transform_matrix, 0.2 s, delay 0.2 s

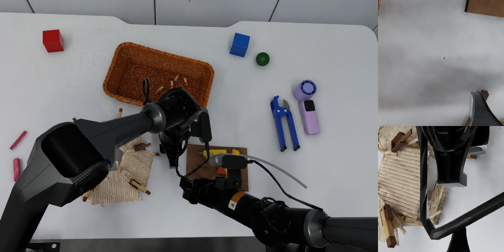R 165 -63 131, 48 55 -68, 11 -81 -58, 50. L 280 -3 55, -1 11 -99, -100 -8 0, 26. Camera 3 7 862, 38 -8 -92, -2 -100 7
right matrix: 0.872 0.115 0.476 0.165 -0.195 -0.810 0.553 -0.063 0.449 -0.575 -0.684 0.131; gripper: 0.050
left matrix: 0.079 -0.997 -0.014 0.280 -0.990 -0.080 0.115 -0.003 -0.115 0.005 -0.993 0.055; gripper: 0.026

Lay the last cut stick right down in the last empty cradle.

left matrix: 0.074 -0.997 -0.020 0.279 -0.988 -0.076 0.138 -0.002 -0.139 0.009 -0.990 0.049; gripper: 0.027
